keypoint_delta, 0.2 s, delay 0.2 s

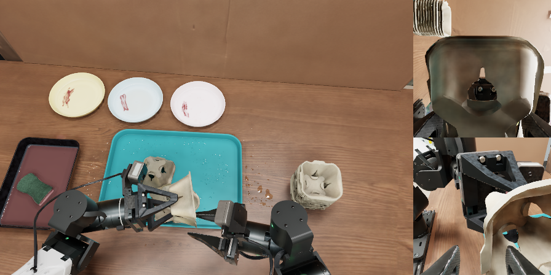R -7 596 125, -95 20 24, 25 4 97, 37. L -55 599 167, 99 -3 15, -4 -100 4, 61. Camera 847, 2 88 47, 100 -2 0

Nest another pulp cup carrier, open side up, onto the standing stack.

R499500502511503542494500470 L500500500502541498498460501
